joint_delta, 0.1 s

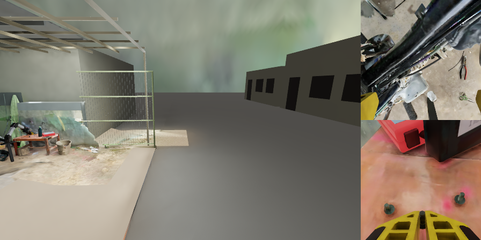R joints -52 139 100 -38 61 79, 182 -779 41, -62 -62 -47, -69 73 -5, 5. L joints 14 78 97 -84 6 10, 273 359 305, 43 0 -90, 3 -100 1, 94. Camera -4521 732 1173, 48 -85 -22, -87 -49 0

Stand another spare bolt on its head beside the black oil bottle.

R479525414725615354495
